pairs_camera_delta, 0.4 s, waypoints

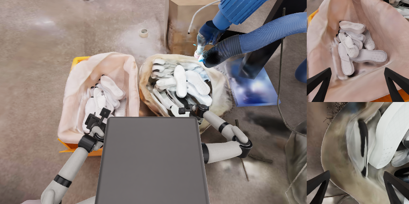R 266 114 1290, -7 51 86, 9 -85 52, 89. L -275 94 999, -2 -34 94, 87 45 18, 89. Camera 1426, 1 -54 -84

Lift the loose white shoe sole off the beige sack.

R: position x=+32 y=-39 z=+55 rotation rx=+0.6 ry=-1.7 rz=+3.1 grip=-1
